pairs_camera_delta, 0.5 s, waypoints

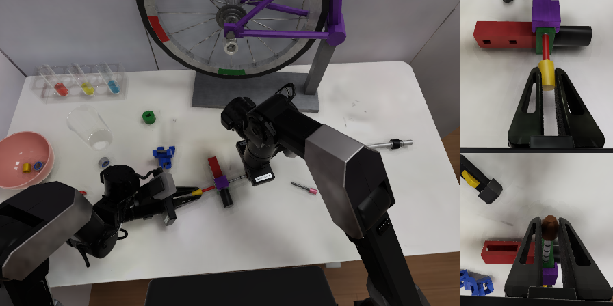R 48 50 699, -10 45 88, 35 85 -40, 14. L -84 97 683, 87 -13 48, 34 85 -39, 14. Camera 696, 0 -42 -91

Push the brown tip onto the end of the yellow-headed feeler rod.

R: position x=-1 y=-1 z=+0 rotation rx=+0.3 ry=-0.6 rz=-0.3 grip=+15 | L: grip=-14
